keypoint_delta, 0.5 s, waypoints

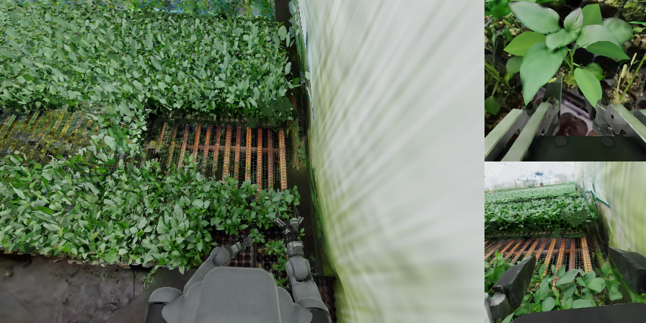R 235 1182 393, -6 17 98, 100 -2 7, 88. L 89 1471 294, 65 61 45, 49 11 -86, 25. Camera 1563, 1 87 49, 100 -1 0

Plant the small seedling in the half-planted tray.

R500500500500500500500500500 L518520512487499521511504479
